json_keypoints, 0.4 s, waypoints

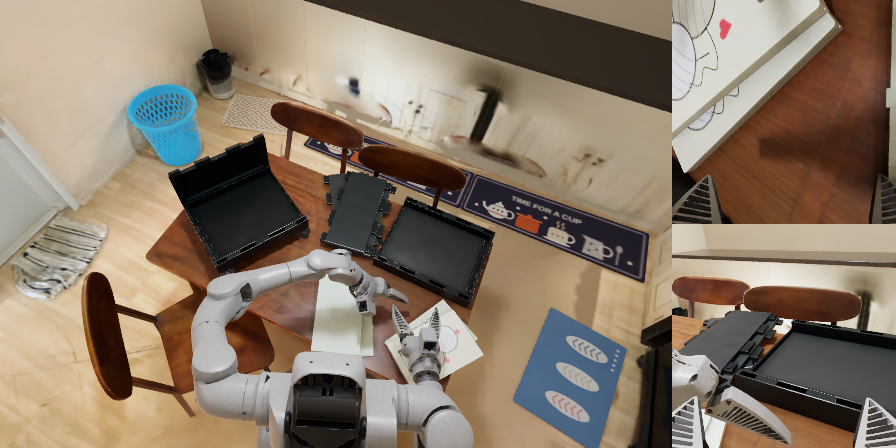R 336 -249 213, 93 2 -38, 1 -100 -3, 119. L 416 -194 48, 2 -54 -84, -3 84 -54, 118. Camera -142 -9 1416, 54 1 -84, 6 -100 2
{"right": {"points": [224.6, -250.7, 258.3, 335.2, -179.5, 214.6, 336.0, -318.2, 211.0]}, "left": {"points": [412.8, -128.8, 148.6, 413.4, -136.0, 10.2, 417.9, -252.1, 85.6]}}

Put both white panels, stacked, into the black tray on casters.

{"right": {"points": [224.6, -250.7, 258.3, 335.2, -179.6, 214.6, 336.0, -318.1, 211.0]}, "left": {"points": [407.2, -104.0, 145.2, 408.0, -109.7, 6.6, 412.3, -226.9, 81.2]}}
